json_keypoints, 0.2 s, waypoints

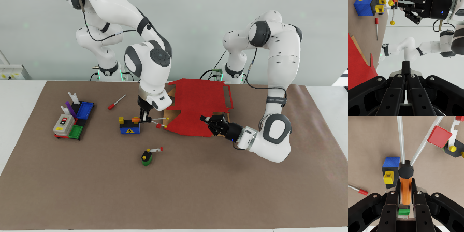R 528 -150 157, 0 -24 -97, 100 0 0, 18. L 546 113 189, -51 -86 0, 0 0 100, 1. Camera 1059 -56 891, -60 5 -80, 3 100 4
{"right": {"points": [527.7, -121.3, 273.2, 508.6, -150.3, 156.7, 546.9, -150.5, 156.8]}, "left": {"points": [607.5, 215.5, 189.7, 545.8, 112.5, 199.5, 545.8, 112.6, 179.0]}}

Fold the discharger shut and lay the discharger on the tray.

{"right": {"points": [491.3, -93.2, 288.9, 483.6, -123.0, 172.5, 504.0, -121.3, 172.5]}, "left": {"points": [603.0, 188.3, 189.8, 542.7, 84.5, 199.6, 542.7, 84.6, 178.8]}}
